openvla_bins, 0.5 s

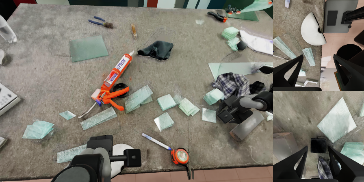R 424 116 656, -5 54 84, -52 -73 44, 60. L -102 225 425, -6 54 84, 7 84 -54, 89. Camera 606, 5 -54 -84

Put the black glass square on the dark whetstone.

129 128 129 128 128 128 162 128 128 128 128 128 128 252
